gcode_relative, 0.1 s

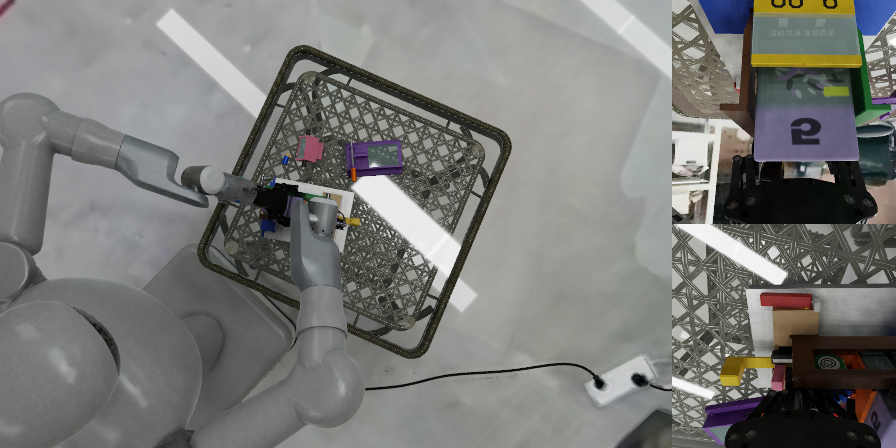R 501 -69 92, 9 5 -99, -56 83 -1, 5. L 471 4 123, 40 -59 -70, 82 57 -1, 58. Camera 414 -191 1491, 7 7 -99, 71 -70 0

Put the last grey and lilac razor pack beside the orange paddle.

T1 G91 G1 X-0.9 Y1.6 Z0.0 A0.0 B0.0 C0.0 S0.1
T2 G91 G1 X-2.0 Y2.0 Z3.2 A0.0 B0.0 C0.0 S65.2
